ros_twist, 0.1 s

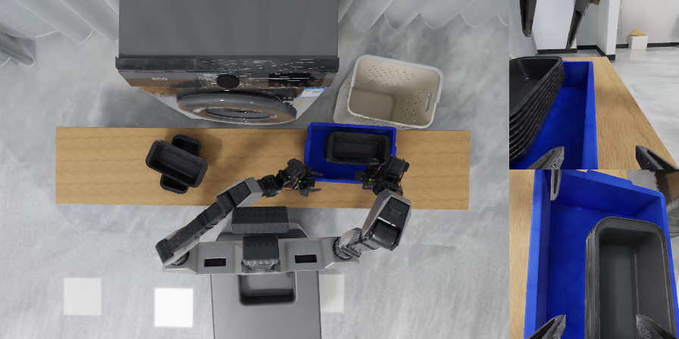R 273 -413 475, 33 11 -94, 94 -10 32, 51. L 220 -256 407, -11 -87 -49, -99 13 -1, 51. Camera 298 -15 1600, -1 2 -100, -4 -100 -2

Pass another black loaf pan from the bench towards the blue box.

right_twist: {linear: {x: -0.005, y: -0.009, z: 0.079}, angular: {x: -0.03, y: -0.05, z: -0.01}}
right_gripper: {position: 0.052}
left_twist: {linear: {x: 0.004, y: 0.255, z: 0.061}, angular: {x: 0.31, y: -0.25, z: -0.06}}
left_gripper: {position: 0.052}
